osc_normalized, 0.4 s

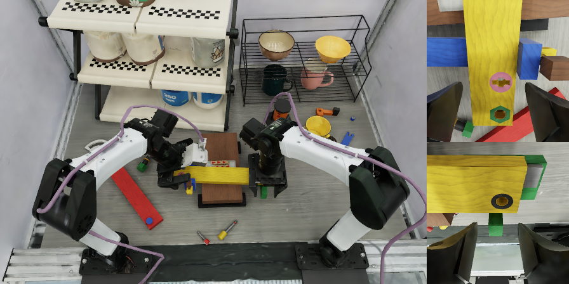R 171 -128 91, 0 -1 -100, -5 -100 1, 52. L 238 131 84, -3 -48 -88, -100 4 1, 81. Camera -193 21 953, 53 0 -85, -2 -100 -1

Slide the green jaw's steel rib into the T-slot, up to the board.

[0.000, 0.000, 0.000, 0.000, 0.000, 0.000, -0.01, -0.001, -0.008, 0.002, -0.007, 0.002, 0.003, 0.24]
